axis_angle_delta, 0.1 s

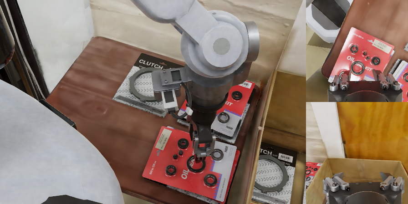R 417 -441 323, 76 32 -57, 39 -92 0, 90. L 334 -82 70, 0 0 -100, 71 70 0, 52. Camera -19 -247 731, 48 37 -80, 62 -79 0

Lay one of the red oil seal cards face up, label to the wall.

left position: -0.2 -0.5 -0.9; rotation: -0.72 0.69 0.04 0.1; gripper: 5.3
